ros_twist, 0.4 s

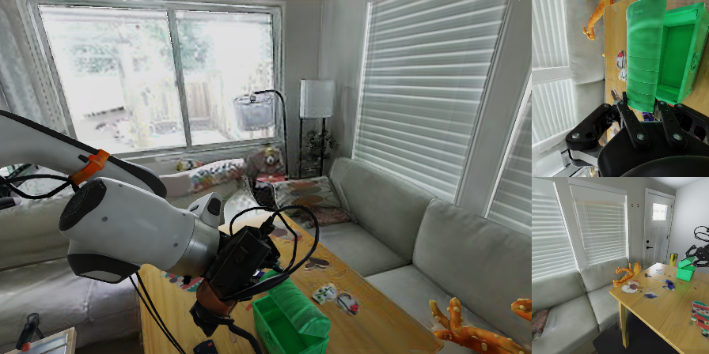R 521 -146 117, 75 -2 -67, -67 1 -75, 37. Camera 315 -482 480, 46 81 -37, 86 -50 -2

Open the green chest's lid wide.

twist: {linear: {x: 0.006, y: 0.001, z: 0.012}, angular: {x: 0.01, y: 0.17, z: 0.00}}
gripper: {position: 0.000}
